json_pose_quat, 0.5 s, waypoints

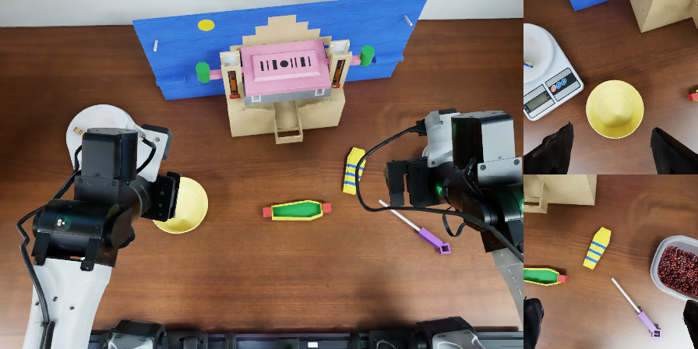R 274 -207 241, 51 8 -86, 16 -99 1, 94. L 262 216 236, 52 -6 -85, -18 -98 -4, 61. Camera 29 38 895, 35 1 -94, -1 -100 -1
{"right": {"position": [0.274, -0.207, 0.241], "rotation": [0.020, -0.960, -0.080, -0.268], "gripper": 0.094}, "left": {"position": [0.262, 0.216, 0.236], "rotation": [0.006, 0.958, -0.094, 0.270], "gripper": 0.061}}

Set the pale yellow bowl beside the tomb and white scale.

{"right": {"position": [0.274, -0.207, 0.242], "rotation": [0.020, -0.959, -0.080, -0.270]}, "left": {"position": [0.215, 0.218, 0.145], "rotation": [-0.011, 0.850, -0.478, 0.219], "gripper": 0.060}}
